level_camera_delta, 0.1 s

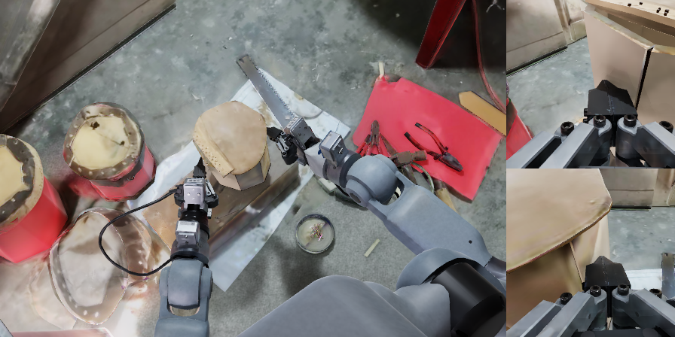R 24 1135 486, -69 46 56, 63 0 78, 0. L -114 1135 411, 3 31 95, 100 0 -4, 0. Camera 1452, 0 95 33, 100 0 0

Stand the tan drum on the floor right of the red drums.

R484490522499489503500 L522490525501504498500
